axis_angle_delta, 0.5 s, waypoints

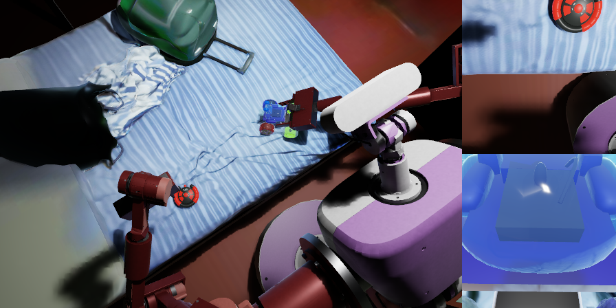R 475 -178 73, 49 54 -68, 74 -67 0, 92. L 376 411 311, -1 1 -100, -1 -100 -1, 92. Camera 147 289 1246, 24 -16 -96, -55 -84 0

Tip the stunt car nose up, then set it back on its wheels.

right position: 0.1 0.2 -0.2; rotation: 0.96 -0.19 -0.21 0.2; gripper: 4.1
left rotation: -0.01 0.01 -1.00 0.1
